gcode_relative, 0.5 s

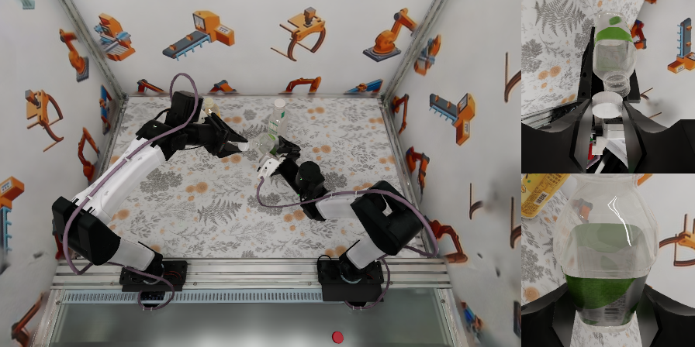R 359 -72 189, 81 58 5, 34 -55 76, 54. L 305 34 275, 43 -65 -62, 41 -47 78, 31. Camera -168 -19 944, 49 -1 -87, -1 -100 1

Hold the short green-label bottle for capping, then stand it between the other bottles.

T1 G91 G1 X0.0 Y0.0 Z0.0 A0.0 B0.0 C0.0 S50.7
T2 G91 G1 X1.0 Y-1.9 Z1.4 A0.1 B-0.4 C-0.3 S20.3
